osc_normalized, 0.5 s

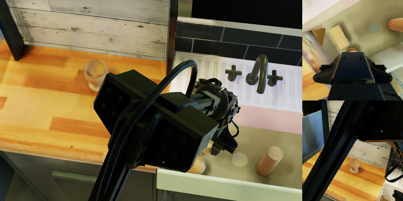R 309 -154 101, 1 0 -100, -43 -90 0, 28. Camera 3 -103 764, 49 10 -87, 20 -98 0

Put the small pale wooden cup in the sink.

[-0.028, -0.272, -0.235, 0.004, 0.001, -0.027, 0.39]
